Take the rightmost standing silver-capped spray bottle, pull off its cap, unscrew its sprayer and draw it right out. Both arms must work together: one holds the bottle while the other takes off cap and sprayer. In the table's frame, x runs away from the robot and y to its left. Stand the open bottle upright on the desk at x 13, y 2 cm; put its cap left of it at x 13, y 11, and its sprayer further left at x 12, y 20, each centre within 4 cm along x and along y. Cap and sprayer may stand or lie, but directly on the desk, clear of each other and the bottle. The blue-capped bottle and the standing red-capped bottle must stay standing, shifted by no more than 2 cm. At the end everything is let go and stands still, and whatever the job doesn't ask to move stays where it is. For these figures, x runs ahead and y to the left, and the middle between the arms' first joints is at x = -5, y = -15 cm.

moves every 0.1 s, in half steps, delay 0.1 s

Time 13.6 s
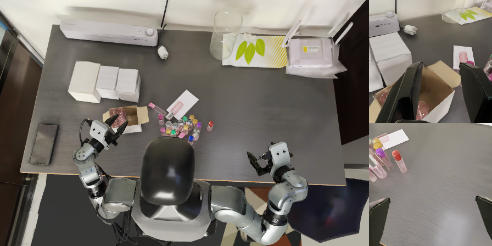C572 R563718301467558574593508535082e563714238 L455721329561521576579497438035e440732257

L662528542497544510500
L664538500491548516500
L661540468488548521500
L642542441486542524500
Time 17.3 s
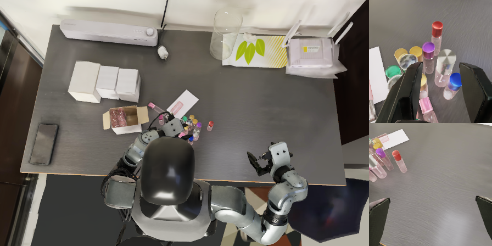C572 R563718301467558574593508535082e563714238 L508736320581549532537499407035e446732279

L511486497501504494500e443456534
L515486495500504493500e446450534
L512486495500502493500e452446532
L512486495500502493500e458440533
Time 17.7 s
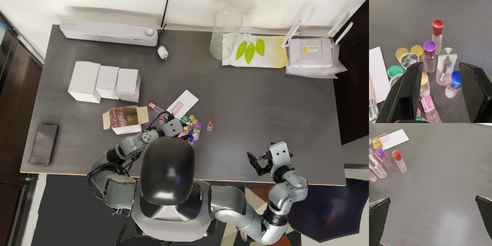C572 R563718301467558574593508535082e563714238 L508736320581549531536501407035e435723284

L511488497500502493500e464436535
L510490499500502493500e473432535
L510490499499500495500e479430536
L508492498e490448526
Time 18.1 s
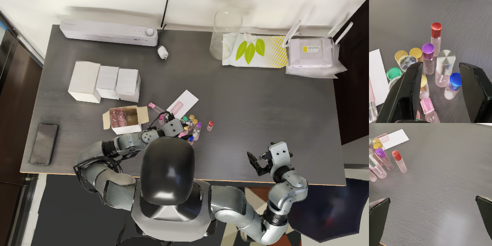C572 R563718301467558574593508535082e563714238 L508735320582548531535501406035e428713290

L506494497
L504494500
L502488508
L501486510
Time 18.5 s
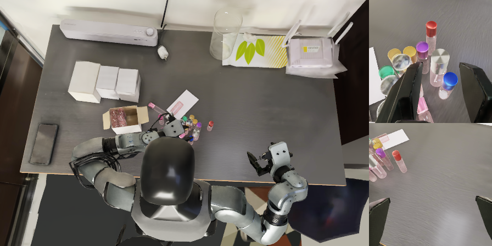C572 R563718301467558574593508535082e563714238 L509736318582548529535498406035e427707292

L503486511
L503486511
L503486511505500499500
L503484511506500497500
L503484511506500497500
L503484511506500497500
L501486510
L501486510
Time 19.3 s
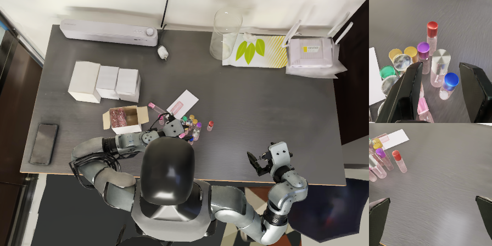C572 R563718301467558574593508535082e563714238 L509736319582548530535498406035e427707293

L502486508
L502486508
L502486508
L502486508
L502486508
L502486508
L502486508
L502488508
L501490505
L501492505
L501494503
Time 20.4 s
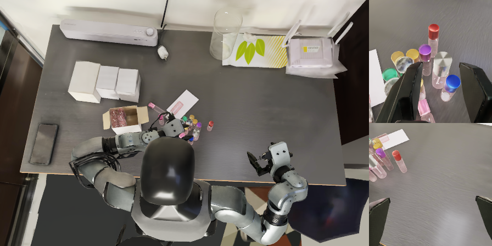C572 R563718301467558574593508535082e563714238 L509735319583547531535499406035e427707293

L501494503
L501494503
L501496503
L503496502499492502500
L506498501498484503500
L511502497496468507500
L515506495492454509500
L517510491491444511500
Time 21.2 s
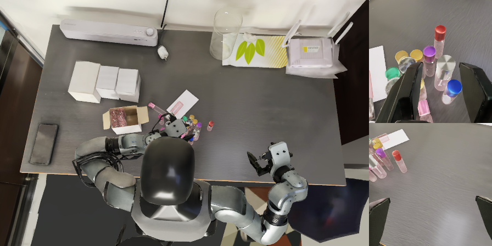C572 R563718301467558574593508535082e563714238 L510735320576549542548499412035e431710294

L512516491489442515500
L509524496491450516500
L506534501492456514500
L505540512496472511500
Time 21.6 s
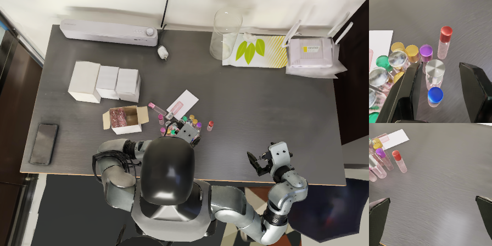C572 R563718301467558574593508535082e563714238 L514737319557556560574498432035e443719297

L509540517499488506500
L505530519
L510522510
L510510503
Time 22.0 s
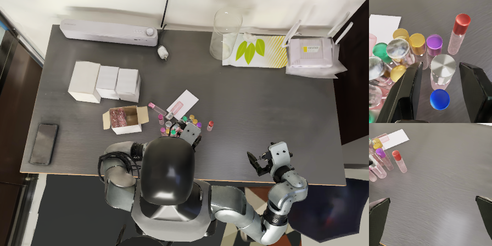C572 R563718301467558574593508535082e563714238 L514744321548560564580501440035e448722296

L507504500
L506500497
L506500497
L506498497
L505498496
L505498496
L505498496
L505498496
L505498496
L505500496
L504498498
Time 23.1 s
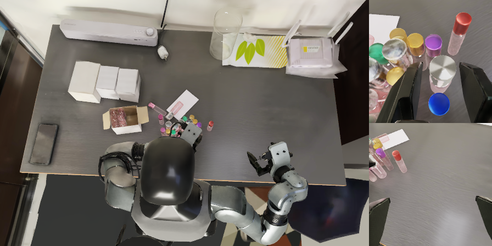C572 R563718301467558574593508535082e563714238 L515745322548560564580501440035e448722296

hold
hold
L503498499501502498465
L503498499501502498465
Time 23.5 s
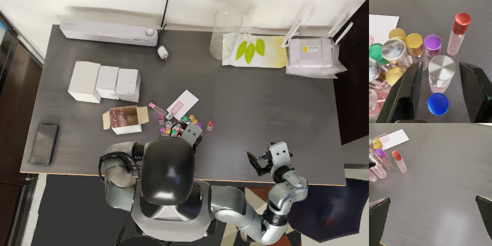C572 R563718301467558574593508535082e563714238 L515745322548559564580501439028e448722296

L501498498500500500478
L500500500500500500478
L500500500500500500478
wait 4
R500500500500500500464 L500492500
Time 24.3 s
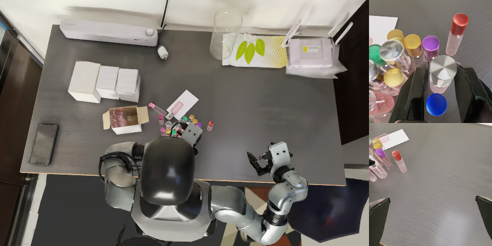C572 R563718301467558574593508535082e563714238 L516744321549559564579501439022e448722296

R500500500500500500464 L501482498
R494502515508498502478 L504458498501504498490
R489506531514496503500 L506438497502508497490
R474512566531490506500e476534518 L506414497503520495490
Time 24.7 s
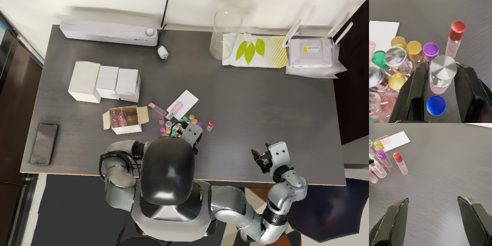C572 R562718302466555576593508536046e562715239 L516740321550558564578501438022e449720298

R464518590543486509500e462546526 L505400496504528493490
R429516604549478503500 L499392509510534487490
R409514607548474493500 L497392517513536482490
R387510592541472477500 L483424557520524473490
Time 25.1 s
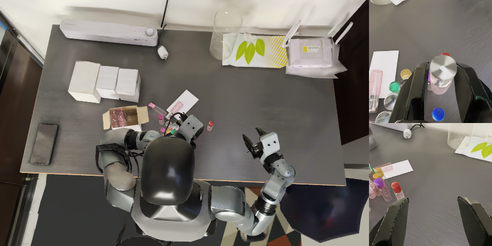C572 R555721318457534584590502545046e556723244 L517723323563552558567501426022e445712303

R374508580534470469500 L476454586525514464490
R368504565528470463500 L471476603530500464490
R367500555525472464500 L473474600532496468490
R386498543521478468500 L482476572526498475490
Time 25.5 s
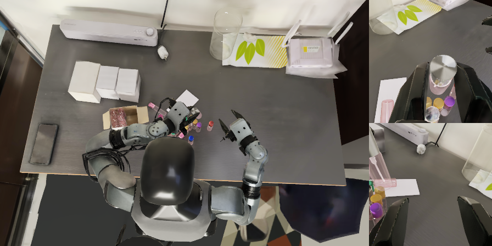C572 R535723332449526582580478556045e551728252 L513718334576533556560497420022e436711298

R401498536518480473500 L482480556519496483490
R430498525511486481500 L488484532512496491490
R452500516508490486500 L491488520507496495490
R475498507504494493500 L493490512
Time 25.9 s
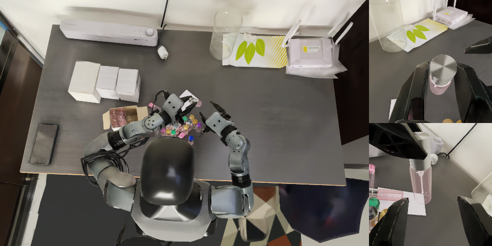C572 R520723338445527579569462562045e550728260 L511716342578521559560499420022e434713296

R487496502 L494492510
R493492500 L495492509
R493490500 L495492509
R493490500 L495492509
R493490500 L495492509
R493490500 L495492509
R495490501 L495494509
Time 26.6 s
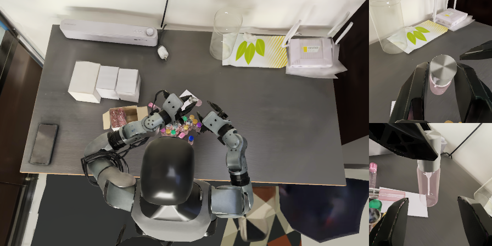C572 R518724339444528578567461562045e550728261 L511716342578520559560499420022e434713296

R495492501 L497494505
R495492501 L497494505
R497492501 L497496505
R497492501 L498496503
R497492501 L498496503
R497492501 L498496503
R497492501 L498496503
R497492501 L498496503
R497494501 L498496503
L498496503
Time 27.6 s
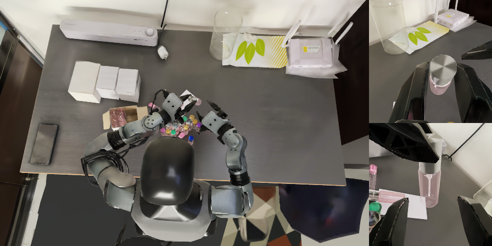C572 R517723339444527578567460562045e550728261 L511716343578520559561499421022e434713296

L498496503
hold
hold
hold
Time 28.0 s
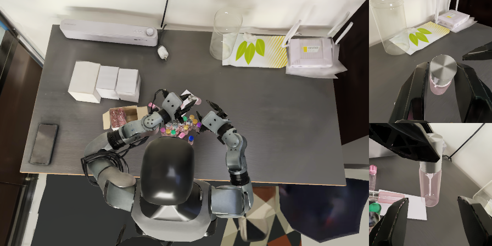C572 R517723339444527578567460562045e550728262 L511715343578519560561499421022e434713296

hold
R491506511
R483510522
R473518535
R467522541
R474520533
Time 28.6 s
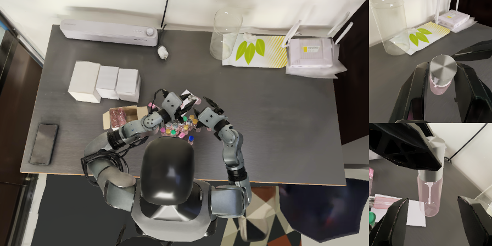C572 R514724343444527578567459562045e549728265 L511715343578519560561500421022e434713296

R482516524
R490510510
R493504505
R496500502
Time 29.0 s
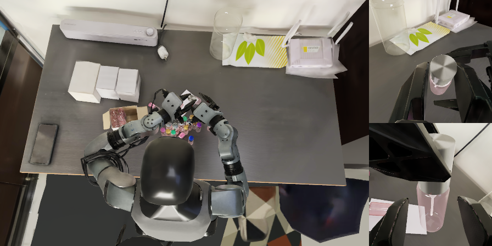C572 R511727347444528578567459562045e547728269 L511715343578519560561500421022e434713296

hold
hold
hold
R497500501502500501460
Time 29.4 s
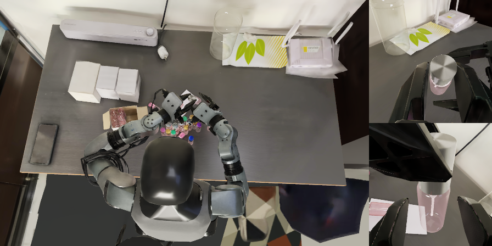C572 R511727347444528578567459562045e547728269 L511715343578519560561500421022e434713296

R498500499502500501460
R498500499500500500470
R498500499500500500476
R498502499500500500476
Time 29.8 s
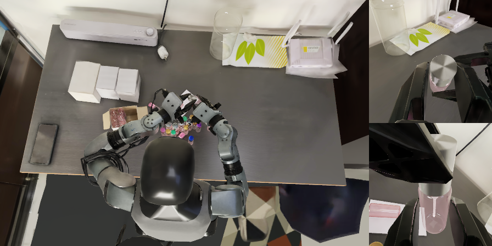C572 R511726348444527578567459562024e547729269 L511715343578519560561500421022e434713296

R498500499500500500476
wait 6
L498492496
L492482493
L486458485
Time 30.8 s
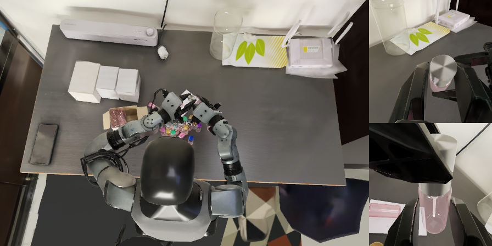C572 R511726347444527578567459562024e546729269 L510715343578519560561500421022e433712296

L480438482
R503502499 L451446477498498499490
L425462473497494498490
R497500501505500496490 L390494471498490496490
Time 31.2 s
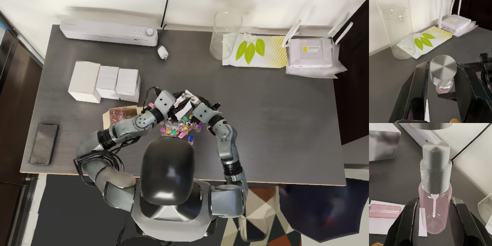C572 R511726347444527578567459562024e546729269 L503707341576520562563502422022e428706292

R492498502509498492490 L375508472502490492490
R477496503524492479490 L364514472507490492490
R467496504534488469490 L365498473514490492490
R455492506544484459490 L367494470515490497490
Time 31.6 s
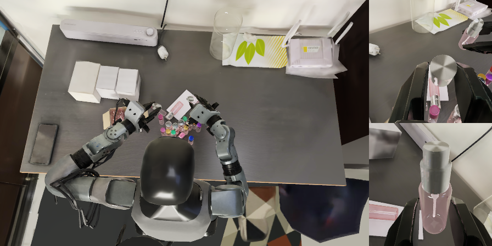C572 R509726348444525579562449560024e547728269 L478716335570526567570494429022e415697270

R447490509552482454490 L367490470517488503490
R442488508555482449490 L372512454508490514490
R441490506556482447490 L378544432493492521490
R447490504551482451490 L388570415479492525490
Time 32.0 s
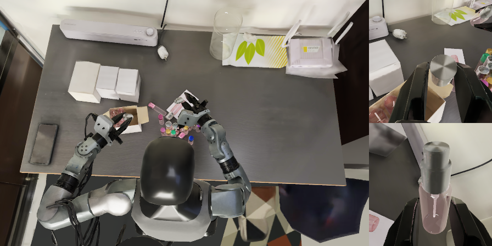C572 R500725349442517580538419545024e548727272 L454720326564525573576497435022e415694249

R453494505548484456490 L395580405473492526490
R463494504539488465490 L416598417472494525490
R470496504533490471490 L431614431472494525490
R480496502523494481490 L461622455473498519490
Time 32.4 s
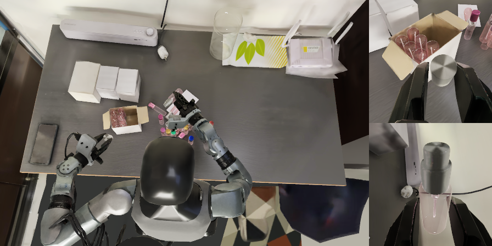C572 R492724350438511578512403523024e548725276 L437733312555544571579501439022e420694238

R486496504515496486490 L481624468473498515490
R495494504508498493490 L494608478479498509490
R498492503506498497490 L497596477483498506490
R501494503 L497572477487498502490
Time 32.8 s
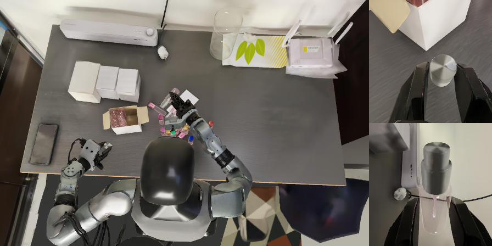C572 R489724350437510577503401516024e548725278 L434751310551555567579502438022e420700240

R502494504 L498554476488498500490
R502492504 L499534478491498499490
R502492504 L499520481494498499490
R502492504 L500512484494498499490
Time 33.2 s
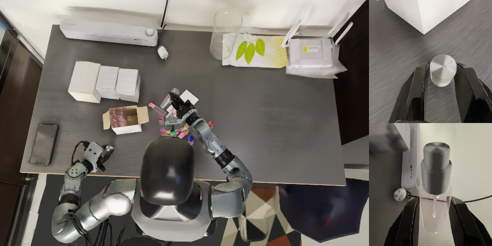C572 R489724350436510577503401516024e548724278 L433758309550557566579501439022e420705241

R502492504 L500510484494498499490
R502492504 L500510484494498499490
R502494504 L502510485494500499490
R502494504 L502510485494500499490
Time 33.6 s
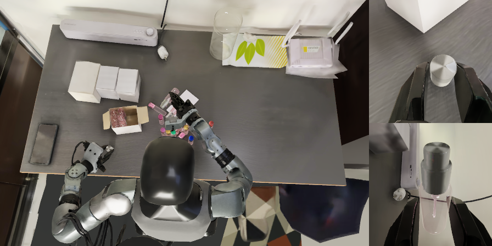C572 R489724350436510577503401515024e548724278 L433758309550557566579501439022e421705241

R501496503 L502510485494498499490
L499510486494498499490
L501510487494498499490
L502510485494498499490
L502510485494500499490
L502508485494500499490
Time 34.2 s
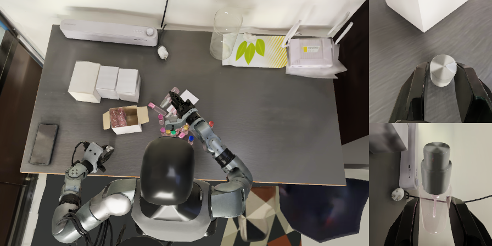C572 R489723350436509577503401514024e548724278 L433758309549557566579501439022e421705241

L502508485494500499490
L501508487494498499490
L501508487494498499490
L502508485494500499490
L499508486494500499490
L501508487
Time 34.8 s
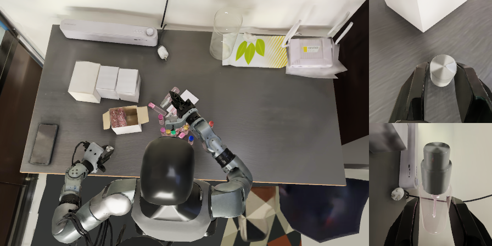C572 R490723351437509577503401514024e548724278 L433758309549557565579501439022e421705241

L499508486
L499510486
L499510486
L499508486
L499508486
L499508486
L499508486494498499518
L501508487494498499518
L501508487496500500514
L501508487
L501508487
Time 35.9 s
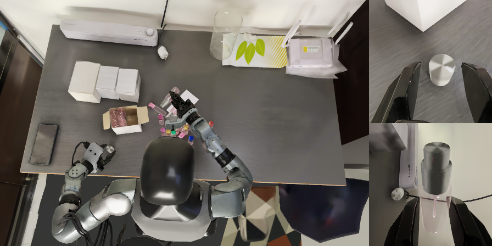C572 R490723351437509577503401514024e548724278 L433758309550557565579501439039e420705241

L499510486494498499500
L498510487494498499500
L497492485494498499500
L497476482494498499500
L497430485
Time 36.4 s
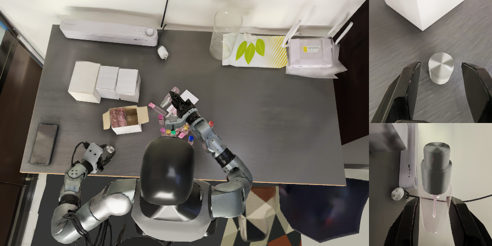C572 R490723351437509577503401514024e548724278 L433758308549558564579501439039e420703241

L497396489500498496500
L524372518519504490500
L550362549537508484500
L579378571553514484500
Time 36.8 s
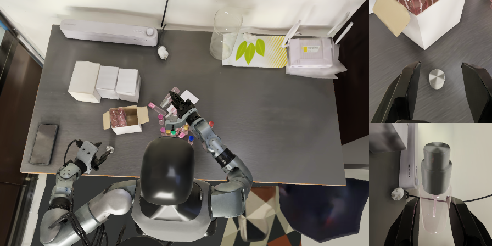C572 R490723351437509577503401514024e548724278 L434740308551554567578503437039e419693238

L593402574558514483500
L617428569564516502500
L632458551560514520500
L639486531553510540500
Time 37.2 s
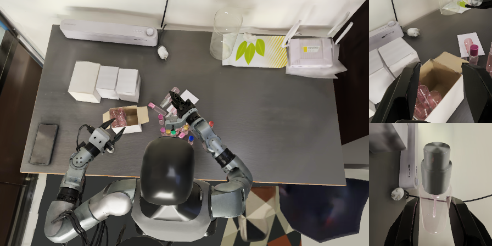C572 R490723351437509577503401514024e548724278 L452721324560521577572527436039e418700244

L634504519548506548500
L608520516532502541500
L585528521519500532500
L552538518502498517500
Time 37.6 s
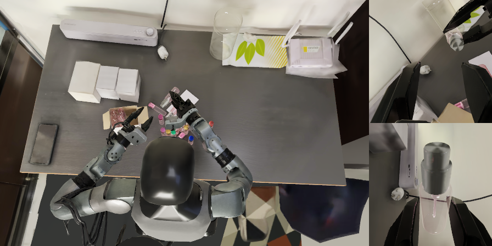C572 R490723351437509577503401514024e548724278 L474716331560510580558563449039e417707258

L531540513492498509500
L512536503489498503500
L503526499490498501500
L500518496493500500500
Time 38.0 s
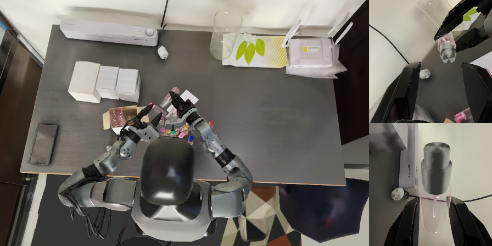C572 R490723351437509577503401514024e548724278 L480719335559512580555567450039e419712266

L500514496493500500500
L501512494
L501512494
L502510492
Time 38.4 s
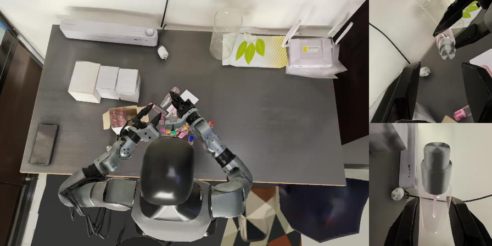C572 R490723351437509577503401514024e548724278 L479720335558513581554567450039e419712266

L504508493
L504508493
L504508493
L502508492
L504508493
L504508493
L504508493
L502510492
L502510492
L504508493
L504506493
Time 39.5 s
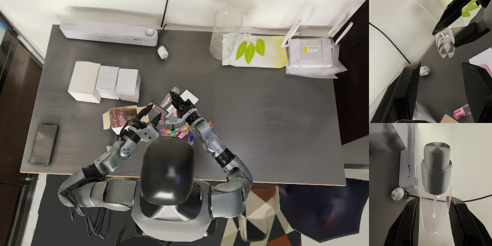C572 R490723351437509577503401514024e548724278 L479720335558514580554567450039e419712266

L504506493
L503506495
L503506495
L503506495
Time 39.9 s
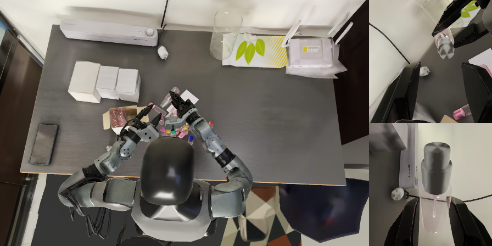C572 R490723351437509577503401514024e548724278 L480720335558514580554567450039e419712266

L503506495
L503506495
L503506495
L502506497
L500506496
L510506506498500499493
L522508515500500500493
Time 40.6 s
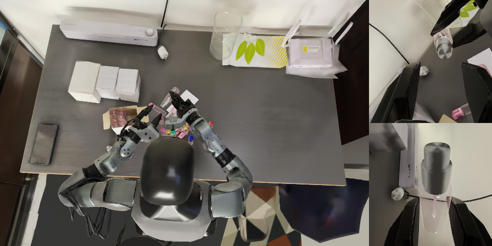C572 R490723351437509577503401514024e548724278 L480720334559513580554567449036e420713268

L530514529
L530522536
L523524529495498501500
L514524520494498503500
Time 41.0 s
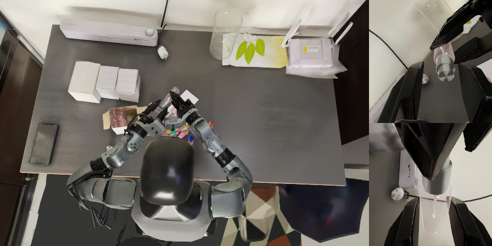C572 R490723351437509577503401514024e548724278 L486720340559512580555566450033e423716273

L507518508
L502510504
L500508500
L500506500
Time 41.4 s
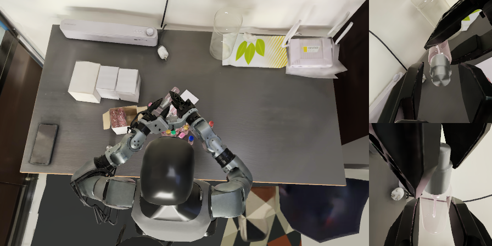C572 R490723351437509577503401514024e548724278 L487722341558514580555566449033e425718276

L500504500
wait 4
L500502500500500500467
L500502500500500500467
L501504498500502500482
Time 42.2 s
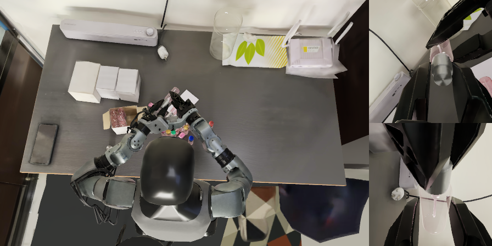C572 R490723351437509577503401514024e548724278 L487722342558514581555566449019e425718276

L501504498500502500482
L501504498497502501482
L501504498
hold
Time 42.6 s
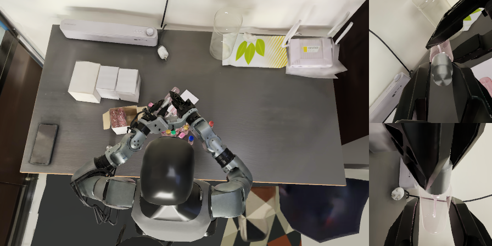C572 R490723351437510577503401514024e548724278 L487722342558513580555566449018e425718275

hold
hold
L498502499489498487490
L497500501479496472490
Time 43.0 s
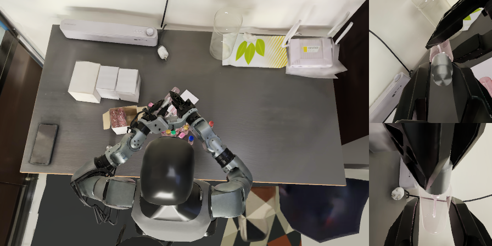C572 R490723351437510577503401514024e548724278 L487722342558514580555566449018e425718275

L497500501467492453490
L497500501460492445490
L497500501453490436490
L498500499449490432490
